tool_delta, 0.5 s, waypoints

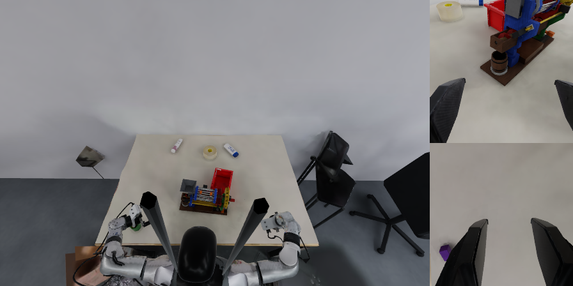R 316 983 286, -7 98 19, -23 -20 95, 35. L -302 893 320, 78 32 53, 57 -2 -82, 81. Camera 1061, 1 76 65, 100 -1 0

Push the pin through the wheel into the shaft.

R442429509518467481501 L500500500500500500501
